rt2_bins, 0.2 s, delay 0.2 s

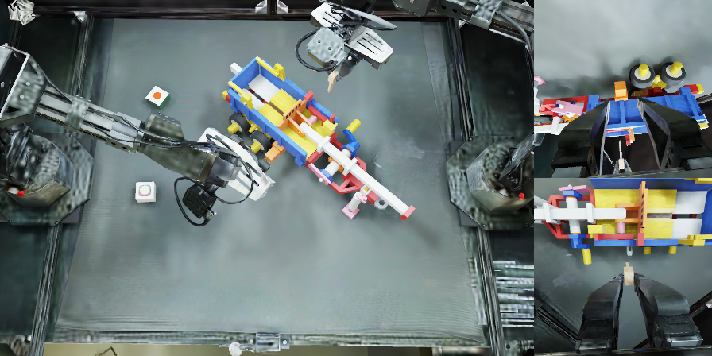R 152 -120 187, -22 19 -96, 66 75 0, 10. L 10 24 112, 38 -32 -87, 68 74 2, 33. Camera -362 5 993, 35 0 -93, 1 -100 0

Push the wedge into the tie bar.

0 128 132 121 128 126 128 255 129 127 124 128 128 128 112
